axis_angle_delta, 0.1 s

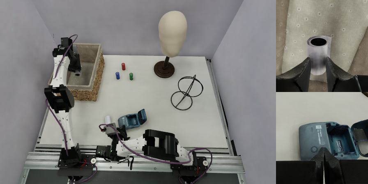R 184 60 57, 98 -3 -20, 6 -89 45, 0. L 539 382 123, 44 11 -89, 20 -98 -2, 25. Camera -134 -28 991, 51 1 -86, 2 -100 0

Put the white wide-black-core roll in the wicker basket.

right position: -0.5 -0.4 -2.9; rotation: -0.20 0.98 0.00 6.1
left position: 3.2 1.0 -1.5; rotation: 0.01 -0.92 -0.39 6.7; gripper: 0.9
